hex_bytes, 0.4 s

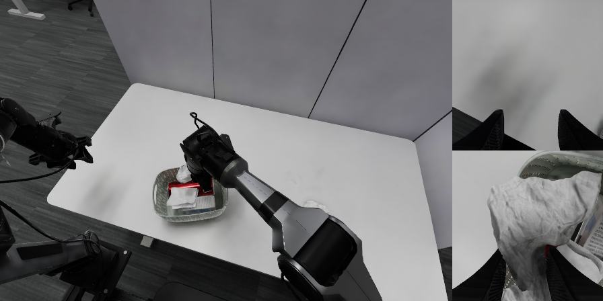R -77 556 294, -15 95 27, 34 31 -89, 30. L -399 533 307, 11 99 13, 94 -14 32, 41. Camera 703, 0 84 54, 100 0 0

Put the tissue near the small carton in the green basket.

6E781F93E7B07F9891CE7800800800800800800995
